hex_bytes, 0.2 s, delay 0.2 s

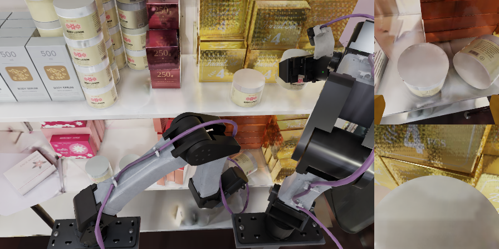R 298 439 611, -33 47 82, 94 6 34, 90. L 111 820 513, 15 54 83, 99 -4 -15, 92. Camera 567, 0 75 67, 100 0 0

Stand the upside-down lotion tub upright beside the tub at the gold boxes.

78C8398AB7F181C7F73557F08308827F88147CE000
